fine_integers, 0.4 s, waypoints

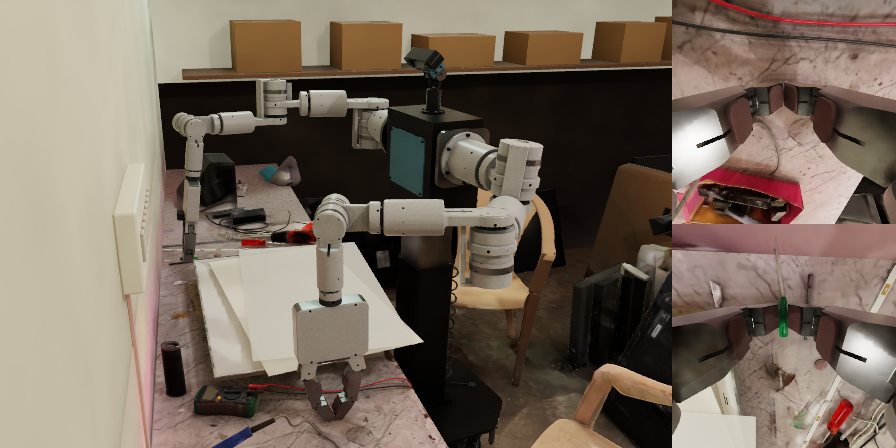R 710 -371 34, 13 -2 -99, -14 -99 0, 20. L 552 563 4, -1 0 -100, -99 14 1, 15. Base. Camera 979 1633 876, -35 -87 -34, -93 38 0
70955,-37060,3437,31161,-2156,2127,1958,55235,56349,397,20623,-23633,-41,1510,0,0,0

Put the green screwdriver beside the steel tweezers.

70909,-37025,2616,31167,-2155,2127,1905,55227,56327,391,20629,-23621,-55,1520,0,0,-3
